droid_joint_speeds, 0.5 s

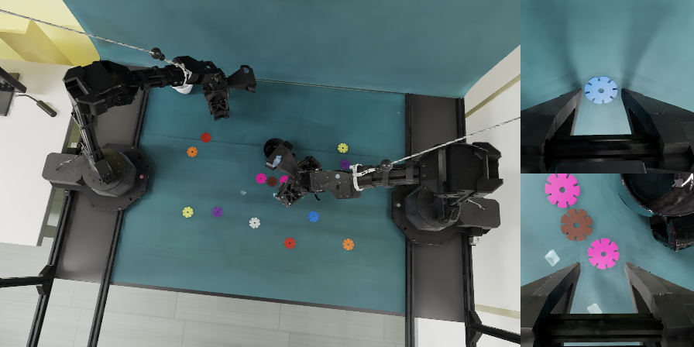R joints 0 14 27 -19 33 46, 40 -55 29, 19 28 -94, 85 -53 1, 42. L joints 44 19 20 0 51 25, 270 192 12, 0 0 -100, -94 -34 0, 38. Camera -217 17 1048, 26 2 -97, 11 -99 1

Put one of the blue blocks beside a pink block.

[0.17, -0.08, 0.00, 0.58, 0.45, -1.22, 0.34, 0.00, -0.05, -0.01, 0.00, 0.04, 0.00, 0.59]
